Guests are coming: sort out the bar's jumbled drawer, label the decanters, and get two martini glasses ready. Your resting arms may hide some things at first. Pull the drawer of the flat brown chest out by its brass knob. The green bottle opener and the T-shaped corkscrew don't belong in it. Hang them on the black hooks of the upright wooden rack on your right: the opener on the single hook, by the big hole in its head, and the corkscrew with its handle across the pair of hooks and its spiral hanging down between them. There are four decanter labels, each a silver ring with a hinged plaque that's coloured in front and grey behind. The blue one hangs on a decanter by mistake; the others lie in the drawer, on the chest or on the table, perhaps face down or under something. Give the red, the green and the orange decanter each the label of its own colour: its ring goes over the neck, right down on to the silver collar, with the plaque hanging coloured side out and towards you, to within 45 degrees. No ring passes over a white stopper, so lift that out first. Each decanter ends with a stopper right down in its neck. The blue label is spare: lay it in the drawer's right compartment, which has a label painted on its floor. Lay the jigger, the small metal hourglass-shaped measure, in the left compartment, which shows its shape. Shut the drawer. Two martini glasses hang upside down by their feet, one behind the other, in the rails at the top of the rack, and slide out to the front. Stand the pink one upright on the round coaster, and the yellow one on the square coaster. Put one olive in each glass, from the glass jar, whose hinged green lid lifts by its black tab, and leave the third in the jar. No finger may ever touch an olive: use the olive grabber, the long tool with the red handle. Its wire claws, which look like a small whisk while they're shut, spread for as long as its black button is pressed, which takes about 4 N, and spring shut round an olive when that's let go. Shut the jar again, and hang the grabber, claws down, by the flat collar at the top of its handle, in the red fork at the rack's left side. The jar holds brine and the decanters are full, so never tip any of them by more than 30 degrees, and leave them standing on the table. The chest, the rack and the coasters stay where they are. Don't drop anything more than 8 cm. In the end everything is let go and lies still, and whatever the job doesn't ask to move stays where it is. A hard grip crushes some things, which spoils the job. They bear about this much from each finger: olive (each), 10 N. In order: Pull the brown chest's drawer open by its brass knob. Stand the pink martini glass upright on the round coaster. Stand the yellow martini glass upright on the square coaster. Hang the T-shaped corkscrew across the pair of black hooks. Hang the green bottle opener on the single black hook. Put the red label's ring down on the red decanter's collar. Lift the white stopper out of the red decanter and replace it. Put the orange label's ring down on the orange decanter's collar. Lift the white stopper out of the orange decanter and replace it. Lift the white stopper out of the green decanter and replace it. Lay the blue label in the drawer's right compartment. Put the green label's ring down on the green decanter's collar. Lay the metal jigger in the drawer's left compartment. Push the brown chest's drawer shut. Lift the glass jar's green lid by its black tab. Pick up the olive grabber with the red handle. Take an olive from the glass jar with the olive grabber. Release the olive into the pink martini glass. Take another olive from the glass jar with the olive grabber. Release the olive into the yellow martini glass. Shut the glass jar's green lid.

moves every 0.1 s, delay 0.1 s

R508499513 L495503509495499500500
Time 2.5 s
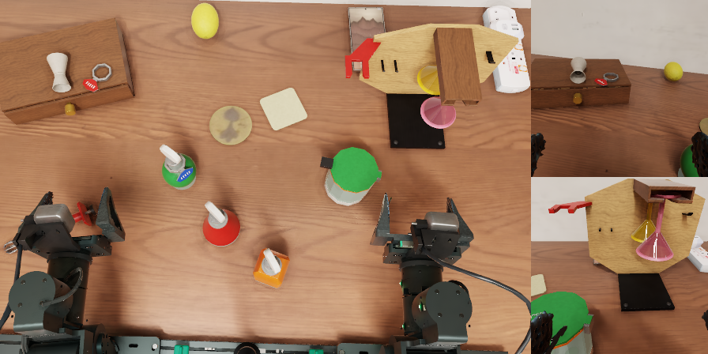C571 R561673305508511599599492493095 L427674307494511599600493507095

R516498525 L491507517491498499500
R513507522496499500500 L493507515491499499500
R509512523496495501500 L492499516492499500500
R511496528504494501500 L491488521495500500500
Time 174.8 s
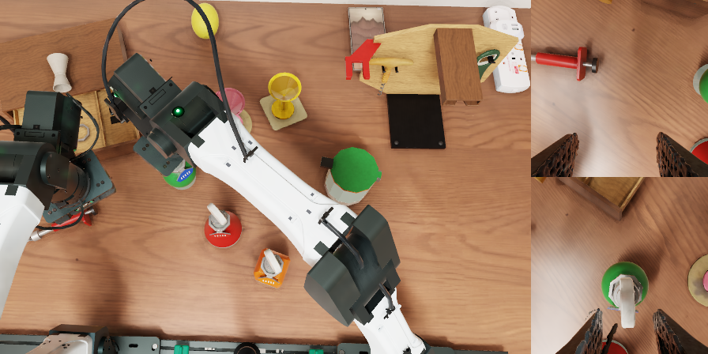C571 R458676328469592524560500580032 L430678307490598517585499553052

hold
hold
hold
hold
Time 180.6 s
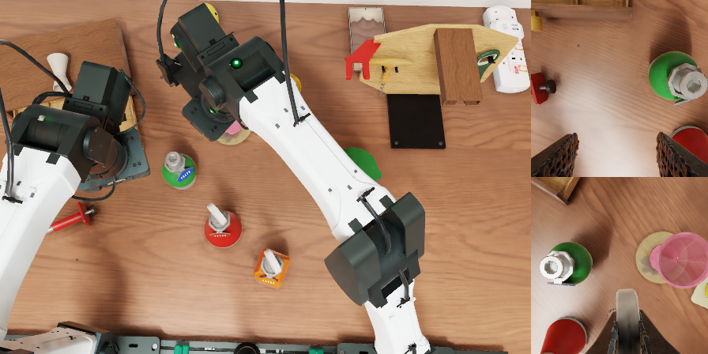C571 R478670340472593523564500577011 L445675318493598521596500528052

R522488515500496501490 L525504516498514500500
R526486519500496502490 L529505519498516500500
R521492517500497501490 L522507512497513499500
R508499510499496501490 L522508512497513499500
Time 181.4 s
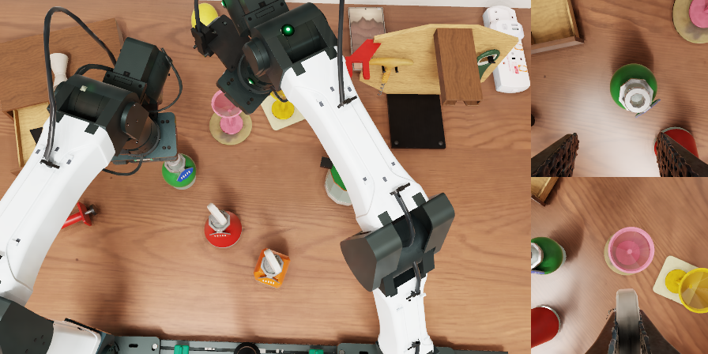C571 R490662347470592526563499577011 L456675326497597522600502506052

R494512500497497500490 L512516504498506498500
R495511501497498500490 L511518502497505499500
R497508501 L509521499496504499500
R499504500 L508524496495504499500
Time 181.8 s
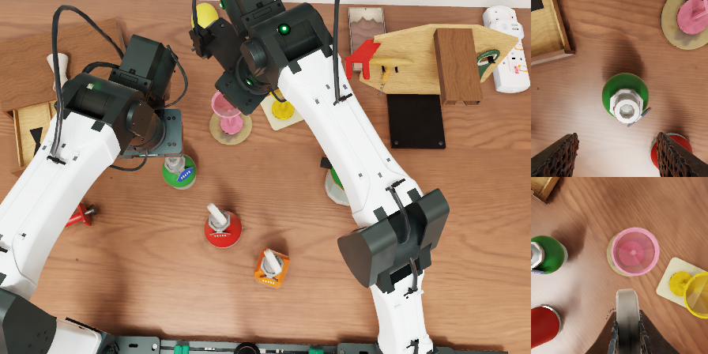C571 R488664347470592523562500579011 L458676329498597525600501502052

L506526494494503500500
L505528492493503500500
L506526493494503500500
L506523493494503500500
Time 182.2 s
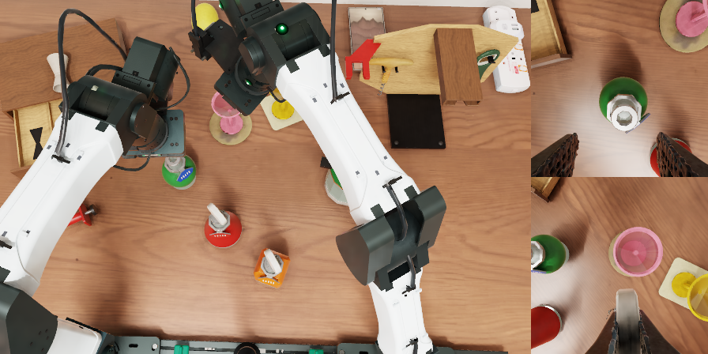C571 R488665347469593522561501579011 L459678329499597525600501502052

L505521492494503500500
L505520492494503500500
L505519492494503500500
L505519493494503500500
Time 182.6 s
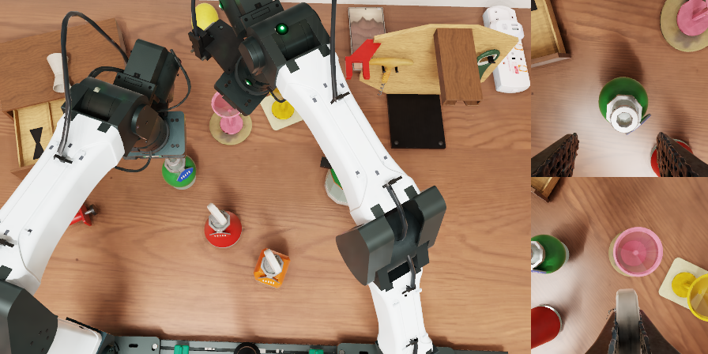C571 R488665347469593522561501579011 L459679329499597525600501502052

L505515494495502499500
L503509496497502499500
L502503498
hold
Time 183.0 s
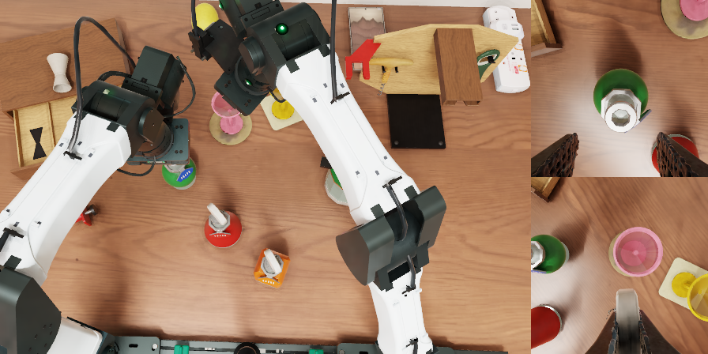C571 R488665347469593522561501579011 L460683328499598520600501500052

hold
hold
hold
L500507501500501500500
L501514501500503501500
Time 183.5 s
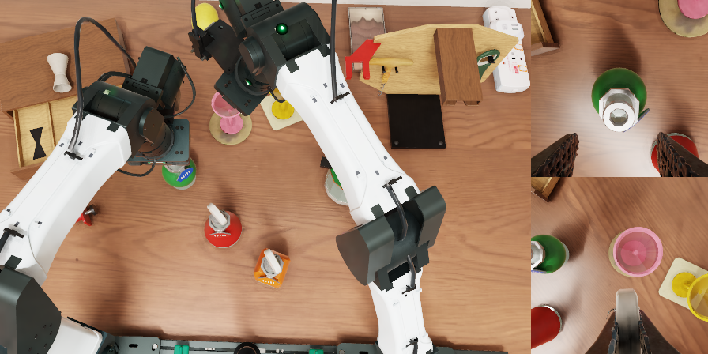C571 R488665347469593522561501579011 L460683328500598520600500499052

L500521499500503501500
L500522498
L499520498499502501500
L499515499
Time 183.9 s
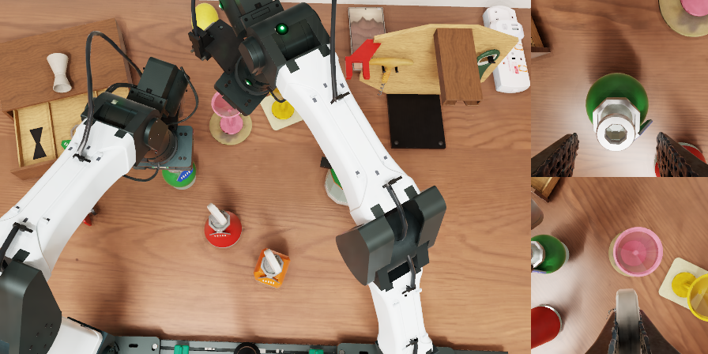C571 R488665347469593522561501579011 L461690328500598521600500496052

L499512499
L499510499
L499509500
L499510500
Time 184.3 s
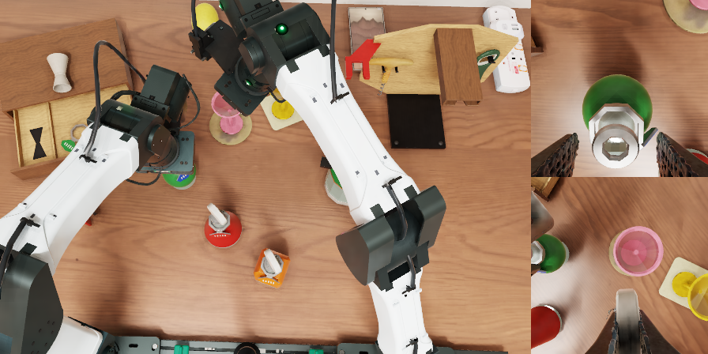C571 R488666347469593522561501579011 L461694328500598521600501495052

L499510500
L499509499
R500498500 L499506499
L499503500
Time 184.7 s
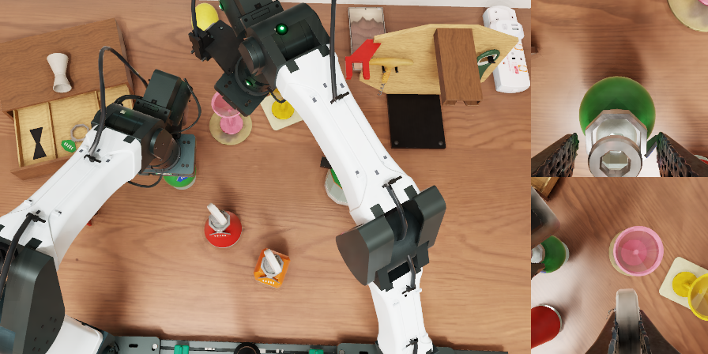C571 R488666347470593522561501579011 L460697328500598521600501495052

hold
hold
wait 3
L500500500500500500460
L500500500500500500460
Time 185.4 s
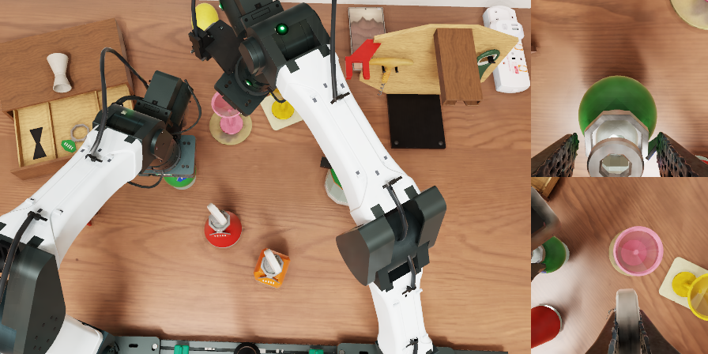C571 R488665347469593522561501579011 L460697327500598521600501495044

L500500500500500500465
L500499501500500500465
L500500500500500500465
L500498501
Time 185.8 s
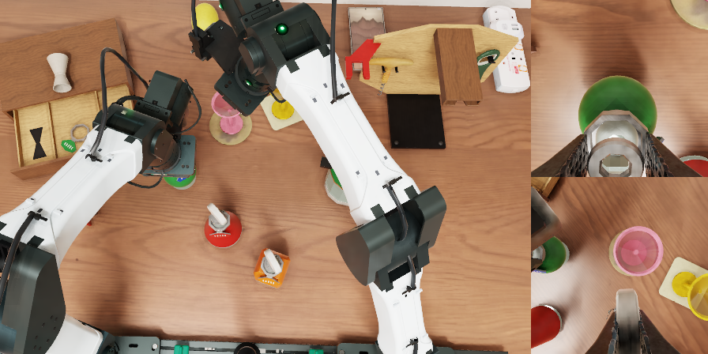C571 R488665347469593522561501579011 L460697327500598521600501495036

L500497500
L500495501
L500493501
L500493501
L500493502
L500493502
L500493502
L500493502
L500493502
L500493503
L501494504
L501495504
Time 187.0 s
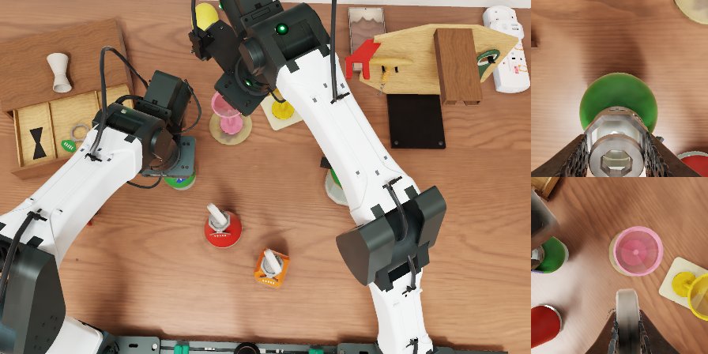C571 R488665347469593522561501579011 L460697327500598519600501495036

L500495503
L500497502
L500498501
L500498501
L500498501
L500498501
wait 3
L500498500
L499496500
L499494499
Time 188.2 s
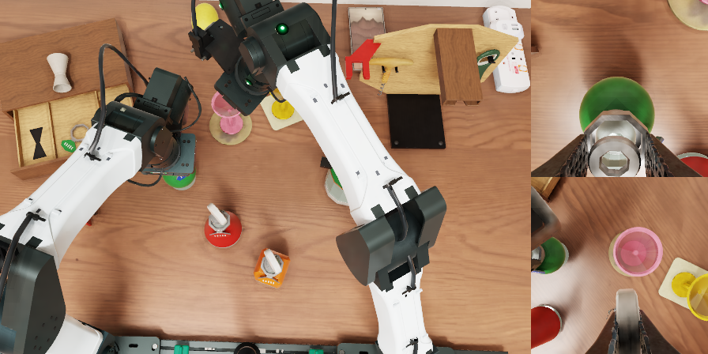C571 R488665347469593522561501579011 L461696327500598520600501495036

L499492499
L500491500
L500490501
L501490501
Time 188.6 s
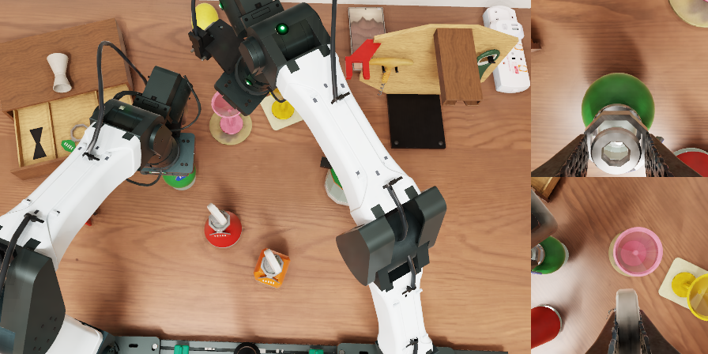C571 R488665347469593522561501579011 L460694327500598519600501495036

L500491500
L500491500
L500490500
L500490501
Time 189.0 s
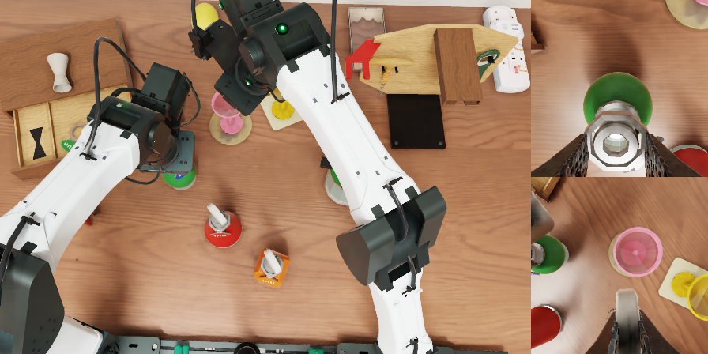C571 R488665347469593522561501579011 L460692327500598519600501495036

L501490501
L501493501
L500495500
L500496500
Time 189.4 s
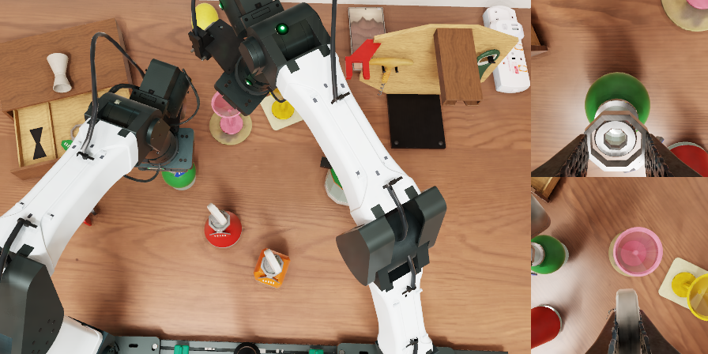C571 R488665347469593522561501579011 L461691327500598520600501495036

L500497500
L500497500
L500497500
L500497500
L500498500
hold
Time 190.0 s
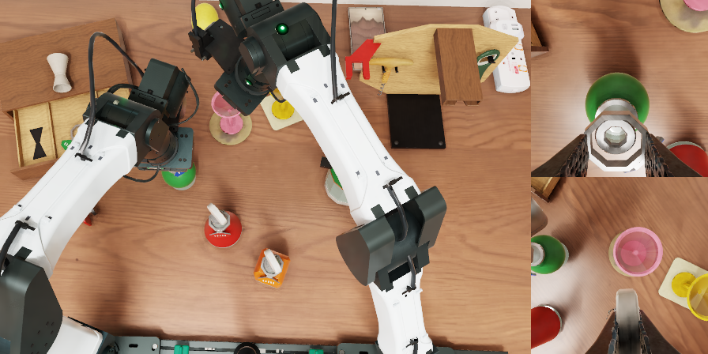C571 R488665347469593522561501579011 L461690327500598521600501495036

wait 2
L499492500
L498483501
L492475511499506500490
L486472520499511501490
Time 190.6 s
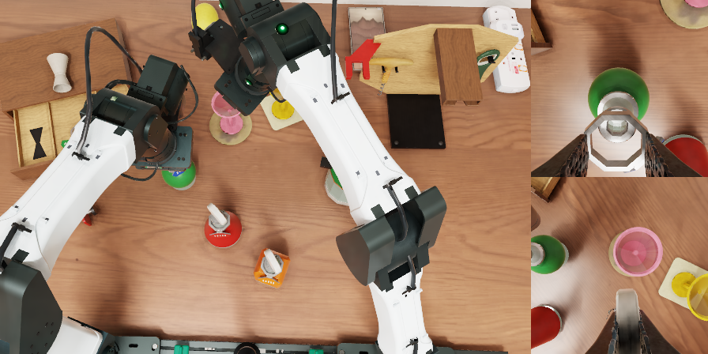C571 R488665347469593522561501579011 L460686327500598519600501494036

L478481529499517501490
L474498531496522502490
L482512519493519503490
L481519518493521502490
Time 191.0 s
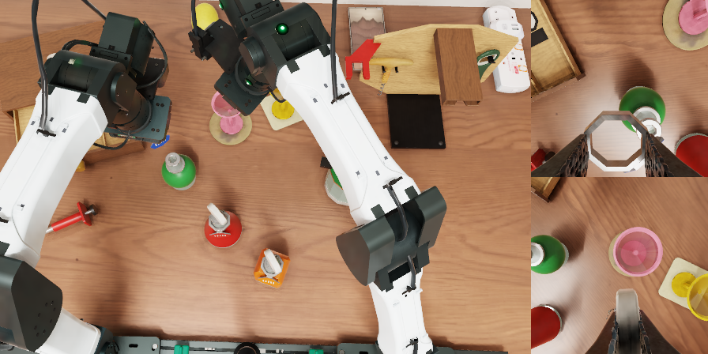C571 R488665347469593522561501579011 L452676336502598521598503481036

L478520521495522501490
L481519519496518500490
L478525517495518501490
L478530518496520500490
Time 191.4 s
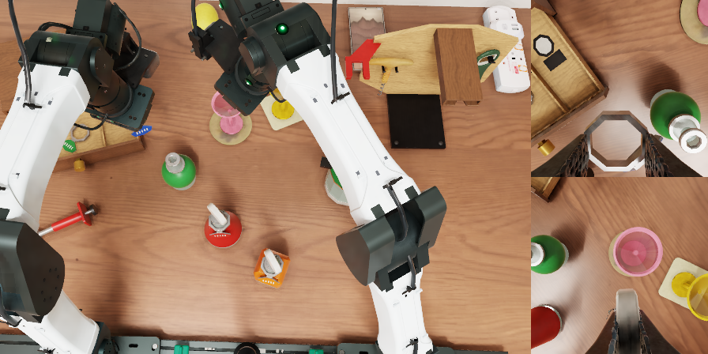C571 R488665347469593522561501579011 L445678342503598519593503464036

L478531518496519500490
L476536517496519500490
L477538517497519499490
L476540517498519499490
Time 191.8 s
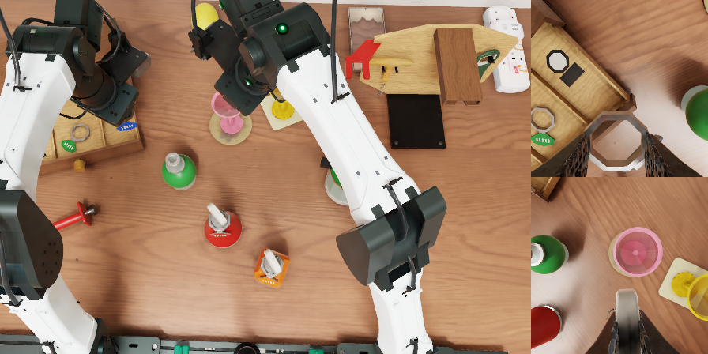C571 R488665347469593522561501579011 L437684347506598517586504449036

L476544514498518499490
L477547512498517498490
L480548507497516498490
L485550503495513498490
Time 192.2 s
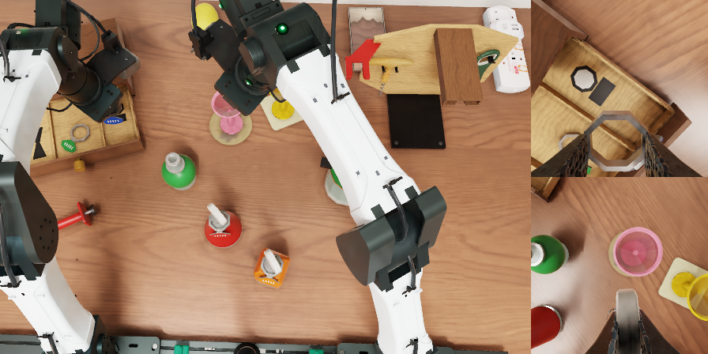C571 R488665347469593522561501579011 L429693354508598519577506437036

L492549500494510498490
L497542497493506497490
L501540496493504497490
L501537498494502497490
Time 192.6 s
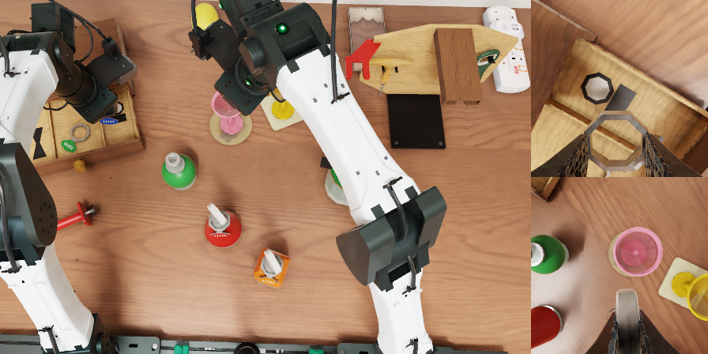C571 R488665347469593522561501579011 L425700356510598518571506430036

L501534498494500498490
L501532498494500498490
L501530499495500498490
L501528501496500498490
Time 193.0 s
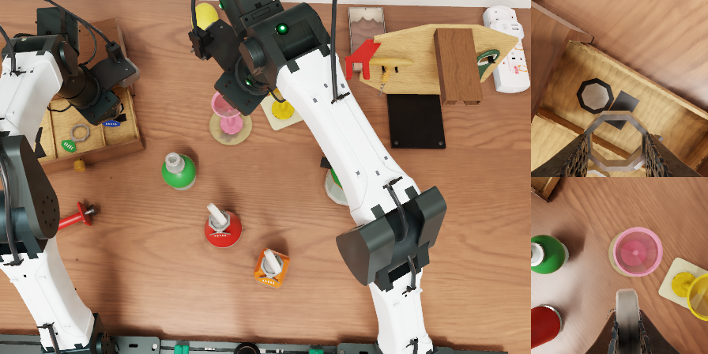C571 R488665347469593522561501579011 L425704357510598517570505429036

L501525500496500498490
L502525500496500498490
L502526501496499498490
L502527501496499498490
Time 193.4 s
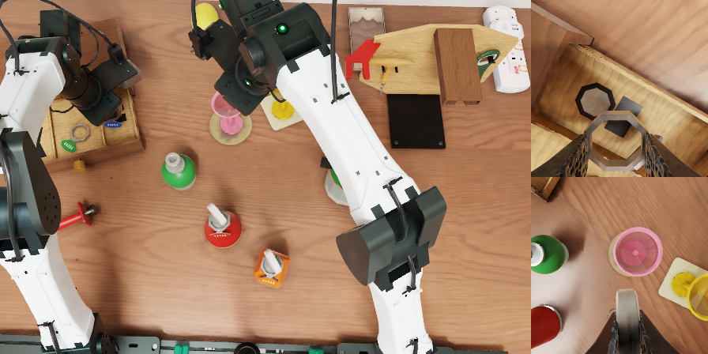C571 R488665347469593522561501579011 L425707358510598517570505429036

L502524500496500498490
L502521499496499498490
L502518500497499498490
L502519499497500498490
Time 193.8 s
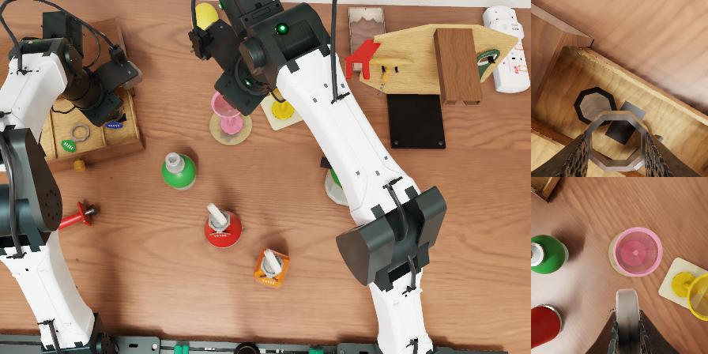C571 R488665347469593522561501579011 L425708359510598516570505429036

L502519499497499498490
L502519498496500498490
L502518496495499498490
L502517493495499498490
L502509494497499499490
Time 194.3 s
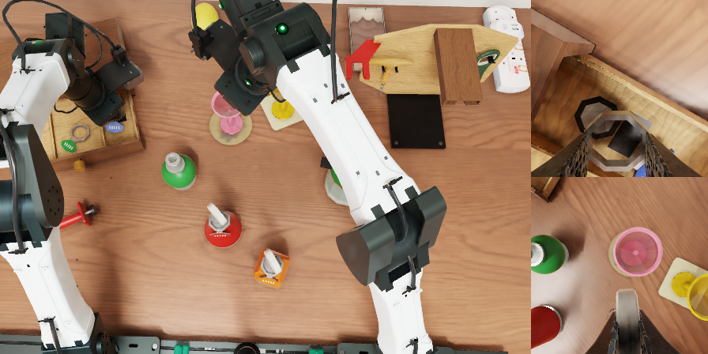C571 R488665347469593522561501579011 L425712359511598515570503428036

L501499497
L501499497
L501499497
L501499497
L501499497
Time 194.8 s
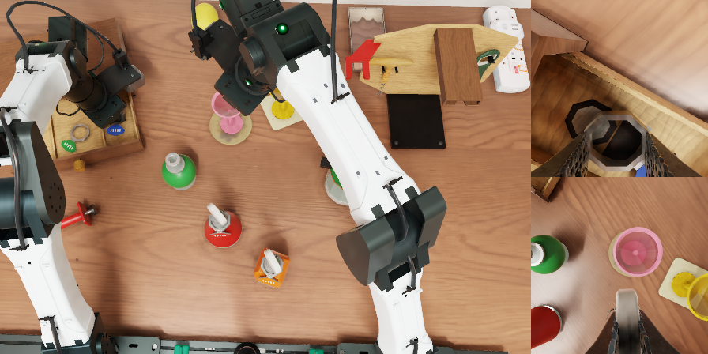C571 R488665347469593522561501579011 L425713359511598514570502429036

L501499497
L500499497
hold
hold
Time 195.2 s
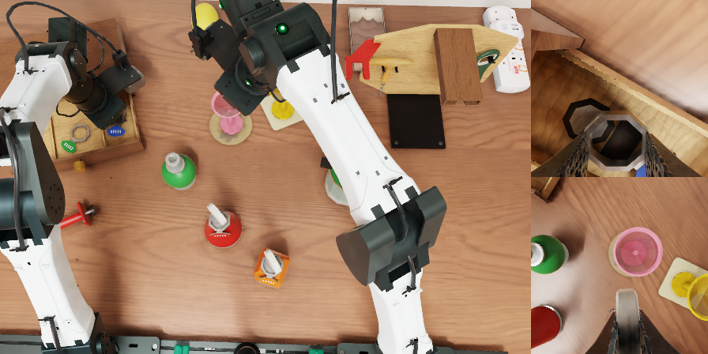C571 R488665347469593522561501579011 L425713358512598513571501429036

hold
hold
L500499500500501500519
L499499501500501500519
L500499501500501500517
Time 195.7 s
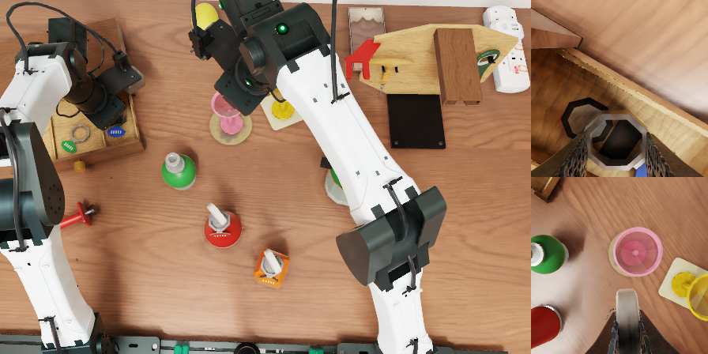C571 R488665347469593522561501579011 L426713358512598513571501429045

L498499502
L498499502
L498499502
L498499502
L498496503
L498492503
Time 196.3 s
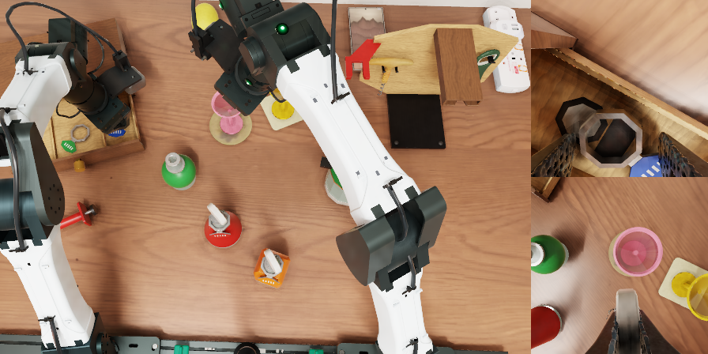C571 R488665347469593522561501579011 L426713358513598513570500429054

L498481505
L498469508
L493460509504498501500
L487455507506496501500
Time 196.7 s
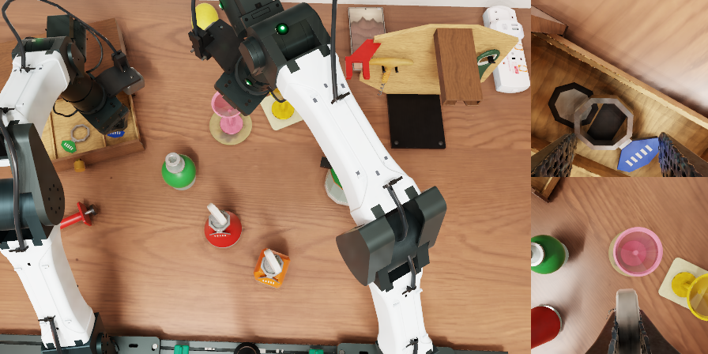C571 R488665347469593522561501579011 L426711355513599508570497429054

L476458498506493500500
L466458494508490500500
L466462494508490500500
L471471489506491500500
